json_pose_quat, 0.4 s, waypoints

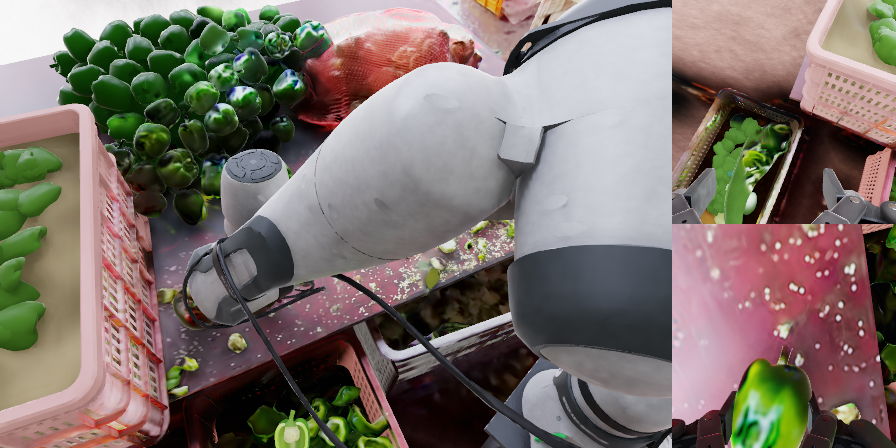R 511 -151 400, 7 10 -99, -81 58 0, 58. L 347 447 754, 48 1 -88, -1 -100 -2, 89. Camera 155 -11 1138, 41 -40 -82, -69 -73 1
{"right": {"position": [0.511, -0.151, 0.400], "rotation": [0.056, -0.457, 0.887, 0.030], "gripper": 0.058}, "left": {"position": [0.347, 0.447, 0.754], "rotation": [0.009, -0.968, 0.005, -0.250], "gripper": 0.089}}

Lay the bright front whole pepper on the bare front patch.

{"right": {"position": [0.504, -0.152, 0.393], "rotation": [0.064, -0.462, 0.884, 0.033], "gripper": 0.019}}
